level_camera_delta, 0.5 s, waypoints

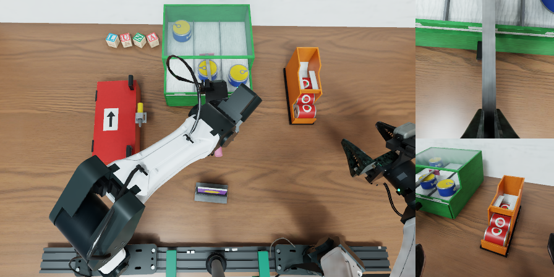R 357 549 195, -42 28 87, 90 -1 43, 94. L 34 668 290, -4 84 54, 99 -2 10, 10. Camera 785, 2 95 32, 100 -3 0

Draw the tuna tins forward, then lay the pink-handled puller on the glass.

R500500500500500500499 L497492493503499501490
